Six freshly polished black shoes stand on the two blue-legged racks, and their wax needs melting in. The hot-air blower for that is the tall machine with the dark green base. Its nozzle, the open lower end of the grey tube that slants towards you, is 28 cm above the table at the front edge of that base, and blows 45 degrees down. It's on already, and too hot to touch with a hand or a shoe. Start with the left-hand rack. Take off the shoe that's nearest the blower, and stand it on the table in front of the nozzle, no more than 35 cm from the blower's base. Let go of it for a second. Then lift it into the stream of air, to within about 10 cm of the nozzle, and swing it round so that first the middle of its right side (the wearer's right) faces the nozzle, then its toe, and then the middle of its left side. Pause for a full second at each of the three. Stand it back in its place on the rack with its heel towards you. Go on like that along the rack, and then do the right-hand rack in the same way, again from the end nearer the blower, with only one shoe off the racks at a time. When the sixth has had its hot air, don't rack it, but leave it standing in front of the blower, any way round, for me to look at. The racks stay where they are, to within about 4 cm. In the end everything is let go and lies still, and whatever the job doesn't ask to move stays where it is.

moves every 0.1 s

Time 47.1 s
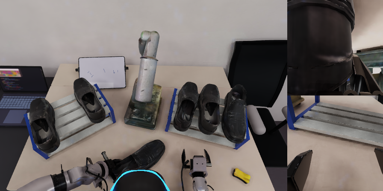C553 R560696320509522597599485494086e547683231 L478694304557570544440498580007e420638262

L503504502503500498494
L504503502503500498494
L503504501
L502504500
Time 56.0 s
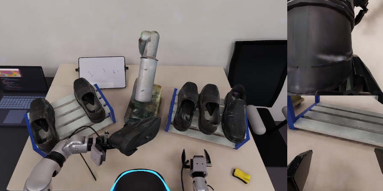C553 R560696320509522597599485494086e547683231 L483663313596525514486585449007e424641272

L501490502502500497494
L501495501
hold
hold
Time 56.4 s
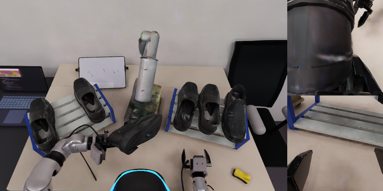C553 R560696320509522597599485494086e547683231 L484660314597522515488586450007e424641272

hold
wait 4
L502503494506500501494
L504507488511500503494
L503512489517500503494
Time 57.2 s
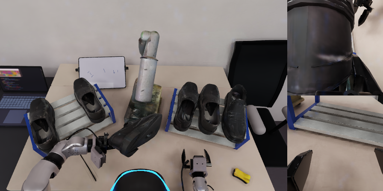C553 R560696320509522597599485494086e547683231 L484661312596522517487590457007e423641270

L503516492519500504494
L501516496522499503494
L499515496523498503494
L498515496524498503494
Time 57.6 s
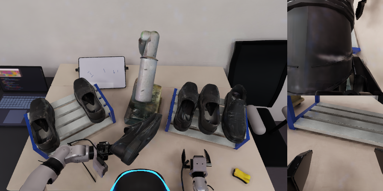C553 R560696320509522597599485494086e547683231 L484667310595520523485597480007e422642266

L497514497524497503494
L494515499524495503494
L492516500523494503494
L490516500523493503494
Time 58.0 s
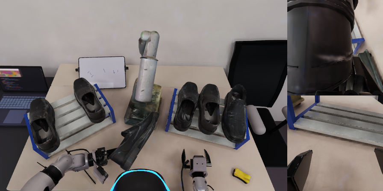C553 R560696320509522597599485494086e547683231 L482672308593516533482598504007e420642262

L489514498524494504494
L487511496524494504494
L486509494524495504494
L484507489524495504494
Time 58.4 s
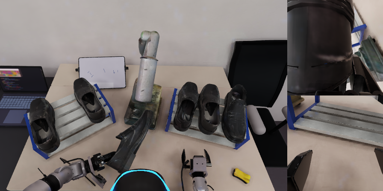C553 R560696320509522597599485494086e547683231 L477676307589510544476593527007e419642257

L484505487522496504494
L490502489516498503494
L493500490513500502494
L493501489511500502494
